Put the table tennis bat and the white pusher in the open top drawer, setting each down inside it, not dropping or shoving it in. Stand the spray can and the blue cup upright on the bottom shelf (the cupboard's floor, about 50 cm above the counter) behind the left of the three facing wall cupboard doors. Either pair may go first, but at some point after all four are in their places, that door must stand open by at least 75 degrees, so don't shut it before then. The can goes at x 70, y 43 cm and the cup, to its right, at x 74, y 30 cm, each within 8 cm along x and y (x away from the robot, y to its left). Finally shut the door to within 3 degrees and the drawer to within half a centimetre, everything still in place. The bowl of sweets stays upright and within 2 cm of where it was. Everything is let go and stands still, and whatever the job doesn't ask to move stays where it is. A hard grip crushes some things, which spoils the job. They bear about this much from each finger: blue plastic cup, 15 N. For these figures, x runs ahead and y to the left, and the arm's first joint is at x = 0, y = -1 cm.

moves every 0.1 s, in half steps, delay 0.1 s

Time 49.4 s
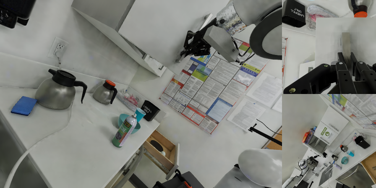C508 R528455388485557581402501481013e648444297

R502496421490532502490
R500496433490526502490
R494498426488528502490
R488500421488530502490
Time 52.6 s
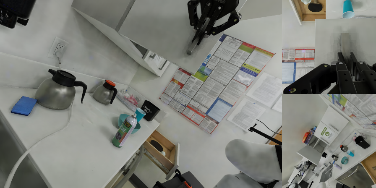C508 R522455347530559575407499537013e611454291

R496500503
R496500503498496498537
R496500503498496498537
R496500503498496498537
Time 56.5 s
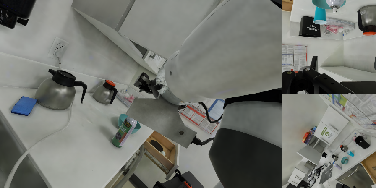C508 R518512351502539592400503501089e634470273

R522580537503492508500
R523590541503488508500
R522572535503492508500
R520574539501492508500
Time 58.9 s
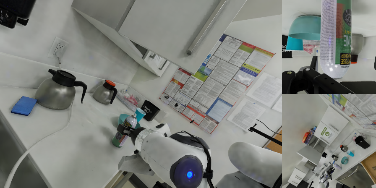C508 R521561378475539588404504471089e625484268

R506514527499506508500
R506510523499504508500
R507506519499504508500
R507504517499506508500
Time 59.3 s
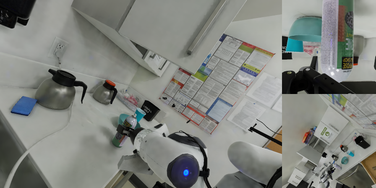C508 R521562380475540588404504471089e623485268

R509504517499506508500
R509504517499506508500
R506502515499504508500
R504502512501502506500
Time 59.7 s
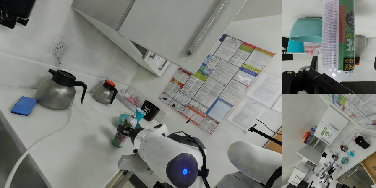C508 R522563381476540588404502473089e623485267

R503500506
hold
hold
hold
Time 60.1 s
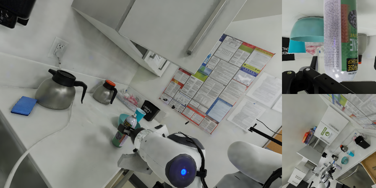C508 R522563382476539589404500473089e622487267

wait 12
R499504522
R499510543502498498500
R487514557
R476518567
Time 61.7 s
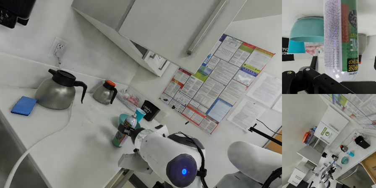C508 R522563384475539588404500473089e620488267

R470520569
R468522570503498495500
R475518557504500497500
R483514545
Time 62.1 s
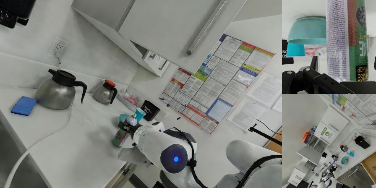C508 R521566393475540588404499474089e612490269

R486508527
R488506514
R487506508
R487506508
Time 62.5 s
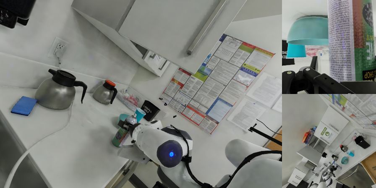C508 R521566396476540588403499474089e609491270

R487504508504498497460
R487504508504498497460
R487504508504498497460
R489504508502500498460
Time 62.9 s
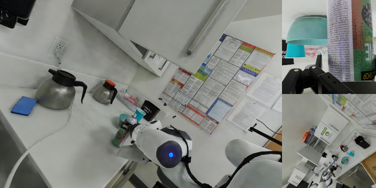C508 R520566396475540588404499474071e609491270

R495504509502500498460
R499504506500500498460
R499504504500500498460
R501504504
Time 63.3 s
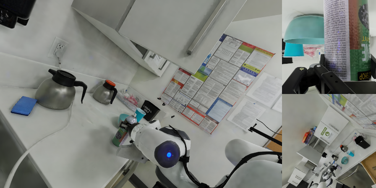C508 R519566396475539589404500473066e608492270

R500504502
R500504502
R500504502
R506490499
R510474498497500496490
R506458501
R501442504498502500490
R502446502
R506460499
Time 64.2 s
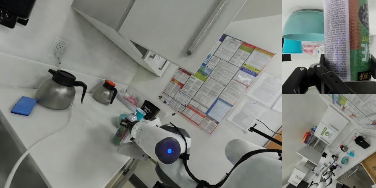C508 R518563397475538589404501472066e608492270

R512474496
R514480496
R515482496
R514480496
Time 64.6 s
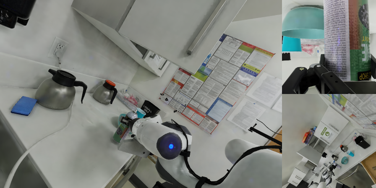C508 R517561397475539589404500473066e608490270

R515482496
R513486494
R509494494
R505498495
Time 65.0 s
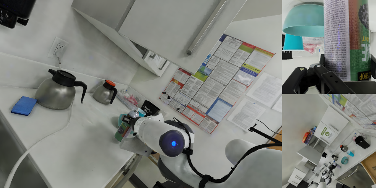C508 R519559397476539589404500474066e609488271

hold
hold
R497500505
R497500505
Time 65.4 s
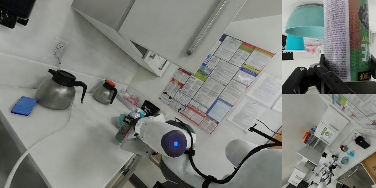C508 R519559396476540588403500474066e610486270

R496460503500488500490
R498420500498476498490
R496378499498464498490
R497358494496458499490
R499356492494456499490
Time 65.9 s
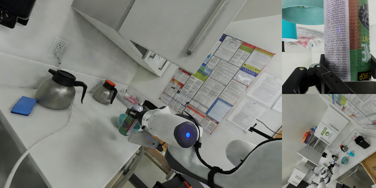C508 R518546398467538586407502464066e613482271

R496360490492454499490
R493362491492450499490
R488360490492448501490
R474358490492446501490
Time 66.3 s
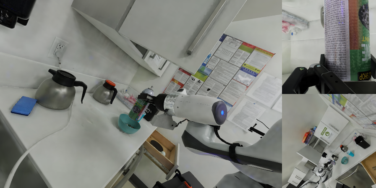C508 R518522398450539577417503444066e622467277

R460356490494444503490
R448354494494444501490
R439348499496444501490
R422342506496442501490
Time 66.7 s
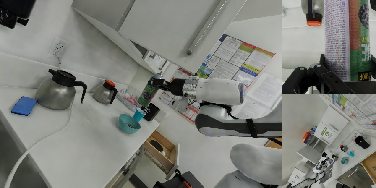C508 R516501399433540562433503426066e634447294

R407342513496442503490
R403360515498450502490e576424753
R406384519500460502490e550452725
R409388516503466504490e537476699
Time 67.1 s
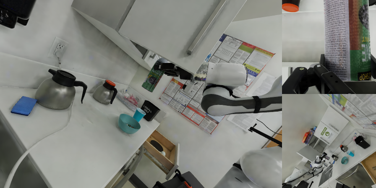C508 R508482401419542541455501411066e650432326

R413394514505472503490e526492676
R419374511505474505490e527506662
R431376509503478508490e523514634
R430352507502476510490e521524636
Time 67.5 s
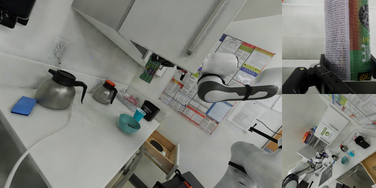C508 R500476403416544532466502406066e654431348

R446368502498480511490
R438350504496478511490
R429338509496476511490
R442358507496482513490
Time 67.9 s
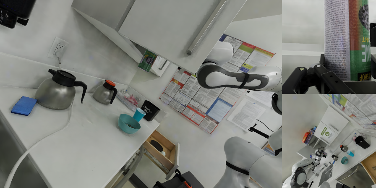C508 R491464405413544523476503403066e654433365

R425352514498484512490
R412350520498486511490
R428368517498490511490
R410362520498490512490
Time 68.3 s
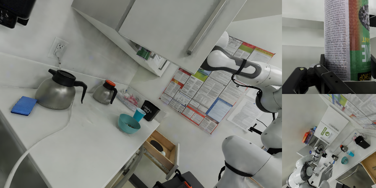C508 R480453407412545515484503401066e647436376

R395362525500492512490
R414378520500494512490e411498502
R413388516500496512490
R415398513500498512490
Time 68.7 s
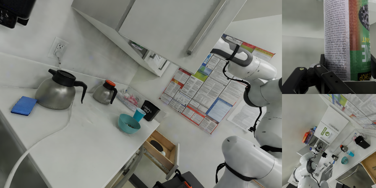C508 R467445410411545511489503401067e635437380

R407404517500500512490
R425408514498500514490
R425420512497498517490
R429430513495498519490
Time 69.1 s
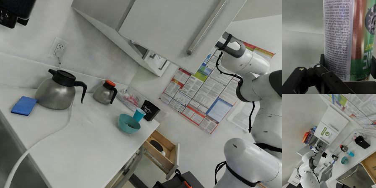C508 R455443411412546510491503400067e622438380

R429442515495498519490
R445458509495496517490
R460466506495498517490
R475476506497498517490
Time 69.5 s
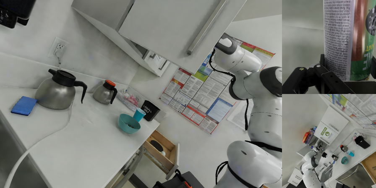C508 R447443411411544509491504400067e614441381

R483478507496500515490
R489486508496500513490
R493490507496500511490
R495496509496500511490
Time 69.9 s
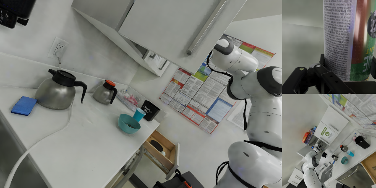C508 R445443411410542509492504400067e613442381

R497502509495500509490
R497506509497502509490
R501508506495502505490
R503512506492504503490
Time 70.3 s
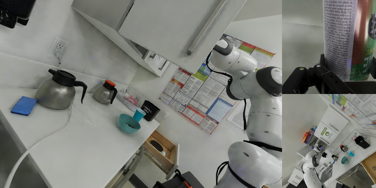C508 R444443412409540509492503400067e612442382

R503512506492504501490
R503512506492504501490
R503512506492504501490
R503512506492504501490
R503512506492504501490
R503512506492504501490
R503512506492504501490
R503512506492504501490
R502494502494498515490
R499476496496492527490
R498470498496490537490
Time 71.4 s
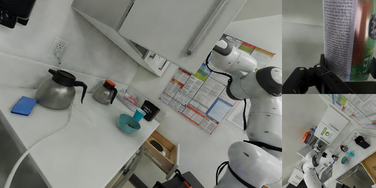C508 R444443411408538509492504400067e612442383

R498466500497490543490
R496462501496490549490
R496460501496490551490
R498460502494490554490
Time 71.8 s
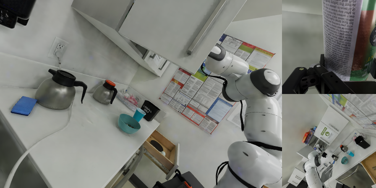C508 R443442411403523505495504400067e612446388

R499460504494490554490
R501466506494490554490
R505472507492492552490
R506480511492496540490
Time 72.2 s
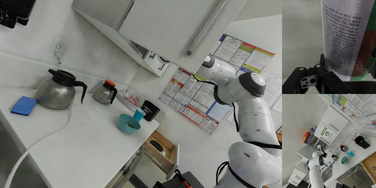C508 R442441410400503501499505400067e610452395

R506488513492498528490
R506496515493500517490
R504498515494500511490
R505502519491502506490
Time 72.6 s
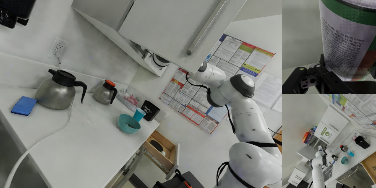C508 R442441410400490499500505400067e607458399

R505506521490502504490
R505506521490502502490
R505506521490502502490
R505506521490502502490
R505506521490502502490
R505506521490502502490
R505506521490502502490
R505506521490502502490
R505506521490502502490
R520506509490500502490
R534504499492500499490
R546504495492500499490
R558504493492500499490
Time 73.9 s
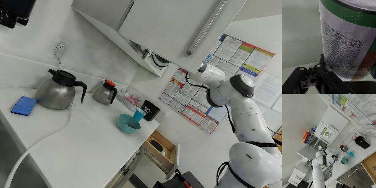C508 R442441410400490499500505400066e607458400

R564504498492502499490
R567504504492502499490
R568504508492502499490
R500500500500500500490
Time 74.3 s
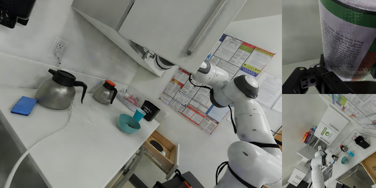C508 R447441407400490498501505400066e611456400

R500500500
R494500501
R497496505
R499496508
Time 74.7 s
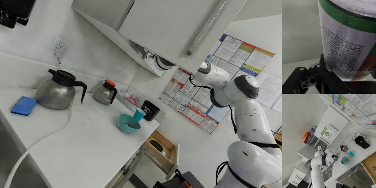C508 R447441406400490498502507400066e612456399

R502496510
R502496510
R504482512492502499490
R506468515487502496490
R528458510483502495490
R550448506479502495490
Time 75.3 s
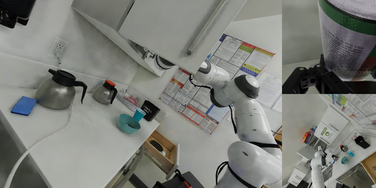C508 R446441406400493497503506400066e613455399

R582452505479504495490
R604460506479506493490
R601466508481508493490
R598490503482508491490
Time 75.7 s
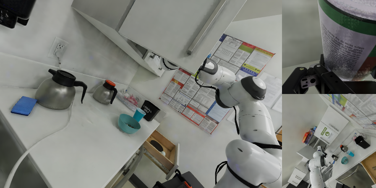C508 R454440405400497497503500400066e620452399

R590510496484510486490
R590522490484508486490
R584530491485510484490
R580536492490510485490
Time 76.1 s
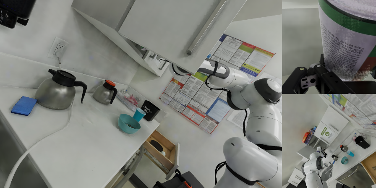C508 R466447404400506498502495400066e633446395

R574538492492510485490
R556516495493510491490
R550516496493510493490
R548518495495510493490
